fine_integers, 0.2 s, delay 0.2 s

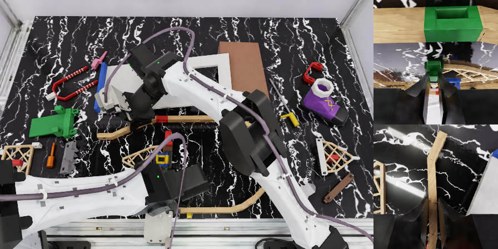R 337 135 26, -31 65 -69, 90 44 2, 13. L 185 34 25, 25 0 -97, 2 100 0, 10. Camera -10 -11 724, 45 -1 -89, 0 -100 1
33694,13488,2553,-12670,-20463,-5600,1286,18496,3374,2501,287,28856,26,997

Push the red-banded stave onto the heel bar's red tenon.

33748,13546,2853,-12656,-20466,-5632,0,18492,3375,2484,314,28866,44,0
